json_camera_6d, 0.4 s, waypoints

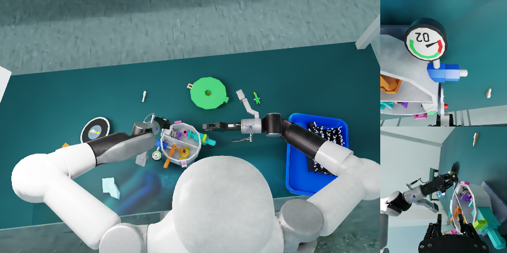R 70 4 1146, -97 3 25, 25 20 95, 34. L -109 -27 1227, 25 -22 94, -93 -34 16, 16. Camera 1260, -1 -36 -93
{"right": {"position": [0.070, 0.004, 1.146], "rotation": [0.024, -0.979, 0.203, 0.254, 0.202, 0.946], "gripper": 0.034}, "left": {"position": [-0.109, -0.027, 1.227], "rotation": [-0.287, 0.913, 0.291, -0.926, -0.342, 0.161], "gripper": 0.016}}

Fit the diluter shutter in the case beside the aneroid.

{"right": {"position": [0.070, 0.004, 1.146], "rotation": [0.024, -0.979, 0.203, 0.253, 0.202, 0.946], "gripper": 0.034}, "left": {"position": [-0.111, -0.022, 1.217], "rotation": [-0.212, 0.812, 0.544, -0.926, -0.345, 0.155], "gripper": 0.000}}
